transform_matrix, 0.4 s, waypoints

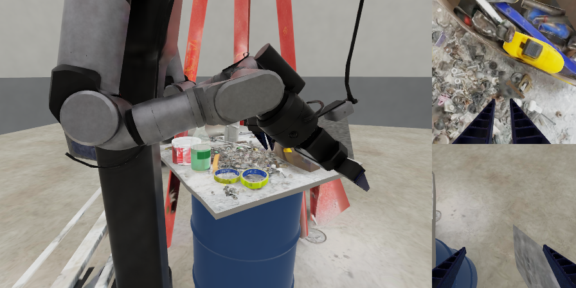R 441 -232 104, 79 10 -60, 14 -99 2, 103. L 381 104 63, 39 17 -90, 61 -79 11, 22. Camera 129 -661 314, 8 95 -29, 100 -8 0
right matrix: 0.591 0.139 0.794 0.441 0.100 -0.990 0.098 -0.232 0.800 0.021 -0.599 0.104; gripper: 0.103
left matrix: 0.690 0.609 0.391 0.381 0.595 -0.785 0.171 0.104 0.411 0.115 -0.904 0.063; gripper: 0.022

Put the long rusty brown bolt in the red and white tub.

left matrix: 0.582 0.785 0.214 0.393 0.771 -0.616 0.161 0.067 0.258 0.072 -0.963 0.051
